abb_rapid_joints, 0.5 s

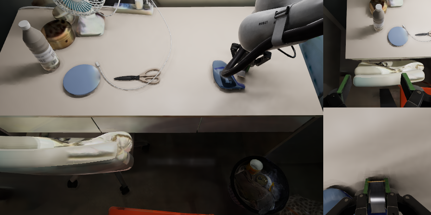R joints 0 36 9 -109 -9 144 37, 621 -289 763, 0 0 -100, -35 -94 0, 29. L joints 6 -63 7 -160 2 127 12, 353 452 1144, 50 2 -86, 1 -100 -1, 90. Camera 92 2 1445, 46 2 -89, 1 -100 -1
T_ROB_R: MoveAbsJ [-0.4,35.6,9.3,-108.7,-9.2,143.6,37.0], vmax, fine, tool0;
T_ROB_R: g_MoveTo 28.7;
T_ROB_L: MoveAbsJ [5.8,-62.7,7.0,-160.0,2.1,127.5,11.5], vmax, fine, tool0;
T_ROB_L: g_MoveTo 90.1;

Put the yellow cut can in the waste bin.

T_ROB_R: MoveAbsJ [-1.2,30.9,10.4,-108.7,-8.2,138.8,36.3], vmax, fine, tool0;
T_ROB_R: g_MoveTo 15.1;
T_ROB_L: g_MoveTo 90.0;
